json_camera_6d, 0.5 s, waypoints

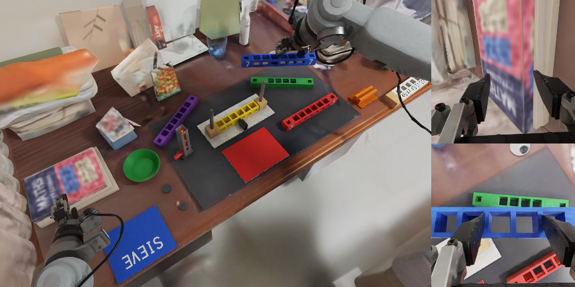R 228 -278 879, -2 2 100, 100 -5 2, 62. L -405 164 765, -45 -33 83, 28 83 48, 46. Camera 814, -1 -52 -86
{"right": {"position": [0.228, -0.278, 0.879], "rotation": [-0.049, -0.999, 0.019, 0.999, -0.049, 0.023], "gripper": 0.062}, "left": {"position": [-0.405, 0.164, 0.765], "rotation": [0.845, -0.453, 0.282, 0.284, 0.829, 0.481], "gripper": 0.046}}

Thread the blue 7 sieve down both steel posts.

{"right": {"position": [0.179, -0.252, 0.858], "rotation": [-0.177, -0.984, 0.002, 0.980, -0.176, 0.097], "gripper": 0.021}, "left": {"position": [-0.405, 0.164, 0.765], "rotation": [0.846, -0.453, 0.282, 0.283, 0.829, 0.483], "gripper": 0.046}}
